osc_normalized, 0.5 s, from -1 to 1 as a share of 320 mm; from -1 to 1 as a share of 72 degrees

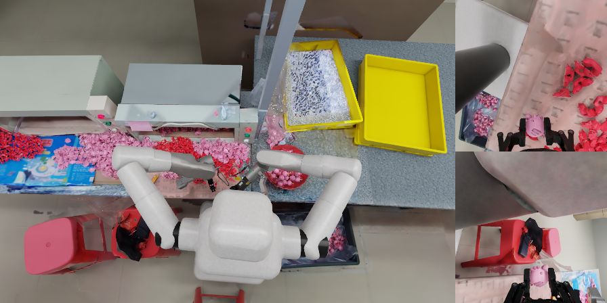R 166 37 162, -63 63 -46, -8 53 84, 25. L 243 134 55, -16 -6 -99, 89 42 -17, 25. Camera 21 40 1277, 32 2 -95, 6 -100 1

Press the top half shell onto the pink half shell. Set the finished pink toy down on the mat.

[0.225, -0.018, 0.293, 0.244, 0.228, -0.302, 0.59, 0.000, 0.000, 0.000, 0.000, 0.000, 0.000, 0.59]
